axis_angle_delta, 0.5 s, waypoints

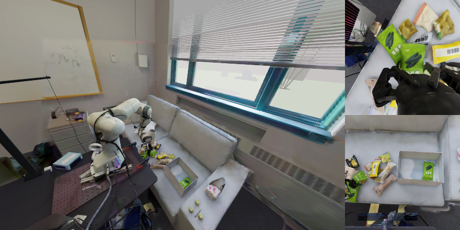R 404 181 30, -12 5 -99, 83 55 -7, 82. Camera -73 -677 1075, 62 64 -45, 74 -67 6

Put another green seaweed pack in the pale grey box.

position: 0.0 0.1 -0.7; rotation: -0.33 0.77 -0.54 0.4
